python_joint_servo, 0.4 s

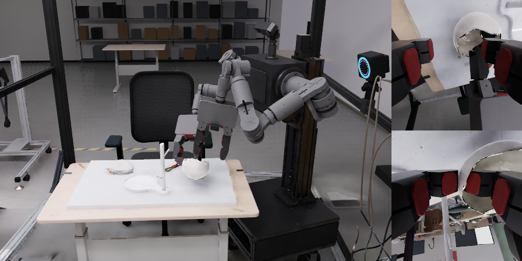R joints 135 -82 -129 -109 -139 -92 19, 458 -13 90, 39 54 -74, -67 72 16, 2. L joints -147 -98 147 -109 -58 117 -155, 353 76 190, 5 -26 -97, 85 -50 18, 106. Camera 989 1614 912, -32 -88 -34, -94 34 0
right.servo_j([2.361, -1.427, -2.253, -1.906, -2.421, -1.607, 0.335])
right.gripper.move(0.002)
left.servo_j([-2.562, -1.710, 2.569, -1.906, -1.004, 2.048, -2.702])
left.gripper.move(0.106)

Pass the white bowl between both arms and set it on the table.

right.servo_j([2.357, -1.430, -2.253, -1.907, -2.422, -1.610, 0.334])
right.gripper.move(0.000)
left.servo_j([-2.549, -1.741, 2.668, -1.909, -0.940, 2.049, -2.736])
left.gripper.move(0.070)
